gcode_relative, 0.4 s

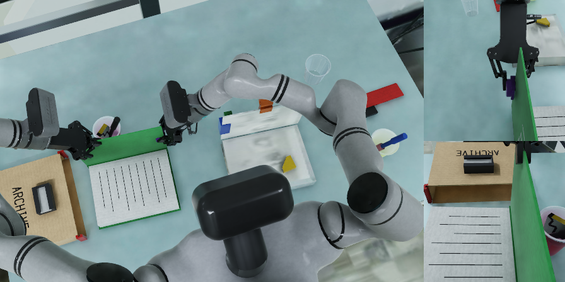R 375 65 130, 10 58 -81, 99 -9 6, 22. L 378 218 199, -1 -65 -76, -99 9 -7, 3. Camera -68 83 1194, 34 -12 -93, -32 -95 0

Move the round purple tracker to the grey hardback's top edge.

T1 G91 G1 X-1.6 Y-12.9 Z0.2 A0.0 B0.0 C0.0 S0.0
T2 G91 G1 X0.0 Y0.0 Z0.0 A0.0 B0.0 C0.0 S0.0
